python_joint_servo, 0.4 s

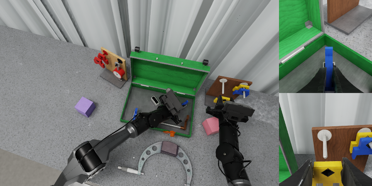R joints 10 100 -70 44 -15 -36, 534 -224 172, 97 5 -25, 4 -100 -2, 35. L joints -35 133 -106 -52 11 53, 519 -75 43, 63 -61 -48, -69 -72 -1, 9. Camera 156 12 807, 43 13 -89, 29 -96 0
right.servo_j([0.178, 1.745, -1.230, 0.759, -0.268, -0.620])
right.gripper.move(0.035)
left.servo_j([-0.618, 2.321, -1.843, -0.914, 0.186, 0.933])
left.gripper.move(0.009)

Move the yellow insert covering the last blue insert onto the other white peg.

right.servo_j([0.177, 1.758, -1.249, 0.754, -0.249, -0.637])
right.gripper.move(0.020)
left.servo_j([-0.618, 2.326, -1.858, -0.819, 0.213, 0.835])
left.gripper.move(0.000)
